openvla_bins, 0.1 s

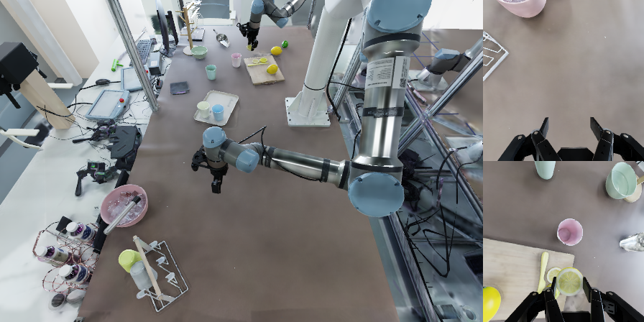R 70 -857 1695, -10 38 92, -40 -86 32, 57. L -90 99 992, 0 58 81, 20 -80 57, 87. Camera 1028, 0 -58 -82

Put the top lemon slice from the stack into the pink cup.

128 128 128 128 128 128 48 128 128 128 128 128 128 255
